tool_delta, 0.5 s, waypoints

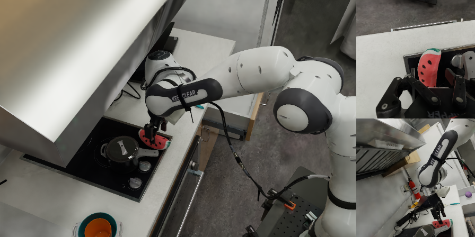R -73 989 772, -5 99 -13, -49 -13 -86, 74. Camera 1243, 0 76 65, 100 0 0

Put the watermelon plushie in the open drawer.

R491502533499498499500
